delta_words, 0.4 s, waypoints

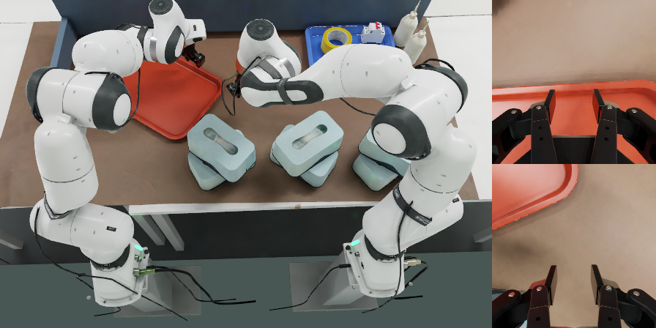R -11 1056 773, -14 97 17, 82 2 57, 40. L -193 1118 953, 14 96 23, 80 3 -59, 48. Camera 1175, 0 90 43, 100 0 0

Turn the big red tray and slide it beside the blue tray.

R left 162 down 5 near 35 tipaway 1 ccw 10 open 1 L left 153 near 21 tipnear 8 ccw 2 tipleft 4 open 1
